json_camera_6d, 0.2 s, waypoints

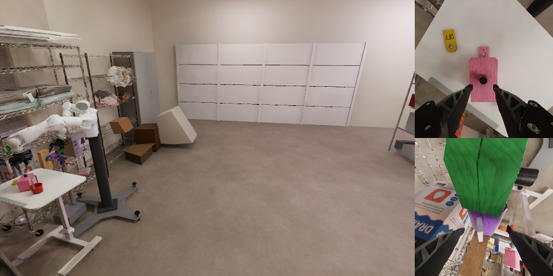R -1653 157 2315, -30 91 -28, 95 30 -5, 86. L -1525 265 1793, 0 94 34, 93 -12 34, 46. Camera 1026, 0 -94 -35
{"right": {"position": [-1.653, 0.157, 2.315], "rotation": [-0.040, 0.286, 0.957, 0.953, 0.298, -0.049], "gripper": 0.086}, "left": {"position": [-1.525, 0.265, 1.793], "rotation": [-0.364, -0.322, 0.874, 0.931, -0.125, 0.342], "gripper": 0.046}}

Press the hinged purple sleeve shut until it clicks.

{"right": {"position": [-1.662, 0.160, 2.310], "rotation": [0.057, 0.257, 0.965, 0.975, 0.194, -0.109], "gripper": 0.087}, "left": {"position": [-1.526, 0.265, 1.793], "rotation": [-0.365, -0.323, 0.873, 0.931, -0.124, 0.343], "gripper": 0.046}}
